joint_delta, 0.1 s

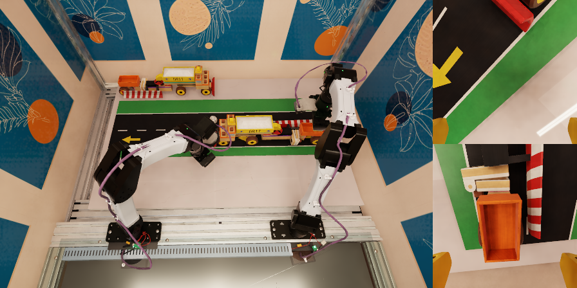R joints -14 121 120 -85 -2 -100, 407 -406 153, 7 1 -100, 100 -7 7, 87. L joints -43 102 72 -43 -12 6, 306 65 74, 35 -5 -93, -69 -69 -23, 92. Camera -166 -1 943, 50 -1 -87, -1 -100 0

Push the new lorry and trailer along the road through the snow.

R495533462526515483499 L443518523580370326501
